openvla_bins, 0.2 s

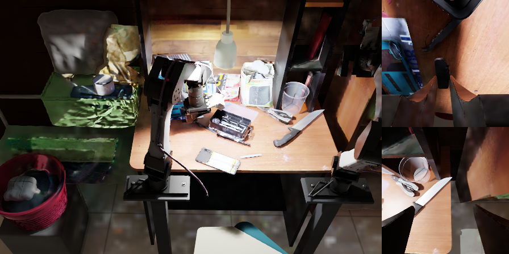R 550 -191 1184, -1 -22 98, 100 2 1, 87. L -5 -32 1405, 9 64 76, 13 75 -65, 18. Camera 1033, 0 -70 -72

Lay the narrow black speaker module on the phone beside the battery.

128 128 128 128 128 128 255 128 128 129 128 128 128 39
